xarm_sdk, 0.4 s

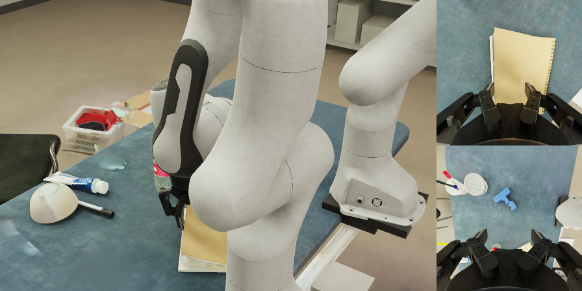R 333 -248 314, 1 -2 -100, -100 -1 -1, 85. L 239 94 51, -13 -8 -99, -82 -55 15, 60. Camera -326 865 797, 48 -72 -50, -83 -55 0
right.set_servo_cartesian([333.0, -248.1, 313.7, -179.6, -1.0, -89.6])
right.set_gripper_position(850)
left.set_servo_cartesian([239.1, 94.0, 51.3, 171.5, 0.3, -56.6])
left.set_gripper_position(597)

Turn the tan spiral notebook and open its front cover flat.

left.set_servo_cartesian([222.1, 81.8, 76.2, 165.9, 0.1, -57.6])
left.set_gripper_position(600)
